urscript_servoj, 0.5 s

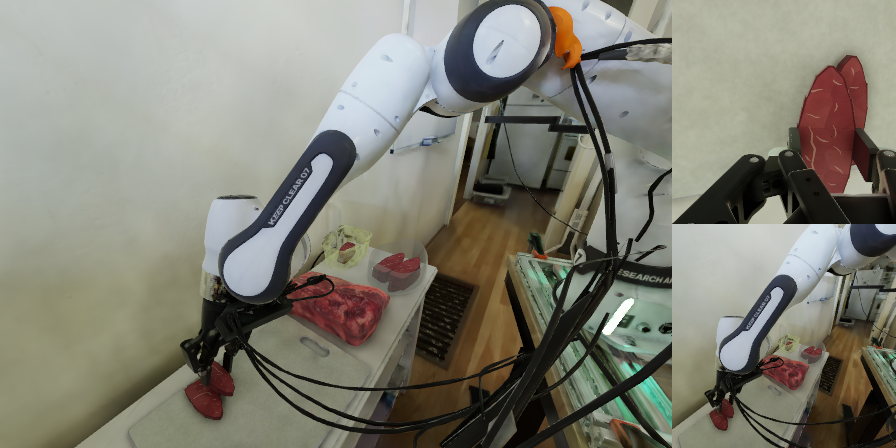R joints 13 62 12 -85 7 156 27, 661 308 46, 8 27 -96, 25 93 28, 42. Camera 322 562 523, 33 -85 -41, -93 -36 1
servoj([0.2191, 1.0848, 0.2023, -1.4857, 0.1290, 2.7198, 0.4646])
rq_move(134)

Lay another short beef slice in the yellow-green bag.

servoj([0.3145, 0.7960, 0.0201, -1.6306, 0.0008, 2.4436, 0.6075])
rq_move(174)
